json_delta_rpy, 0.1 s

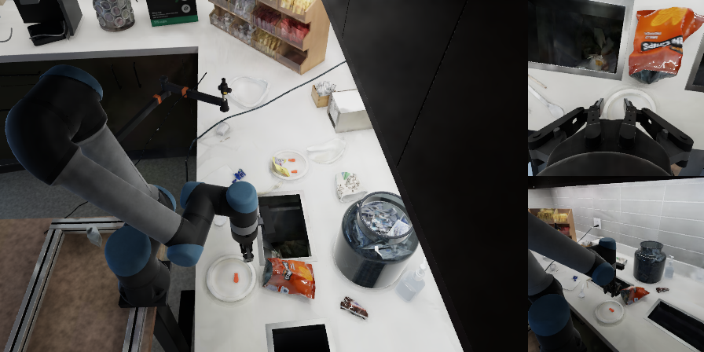R 306 61 77, 0 0 -100, 18 -98 0, 41. Camera 327 -510 1128, 4 64 -77, 100 -4 1

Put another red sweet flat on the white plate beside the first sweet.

{"arm": {"position": {"x": 13.1, "y": 25.9, "z": 3.3}, "rotation": {"roll": 0.0, "pitch": 0.0, "yaw": 4.7}}}
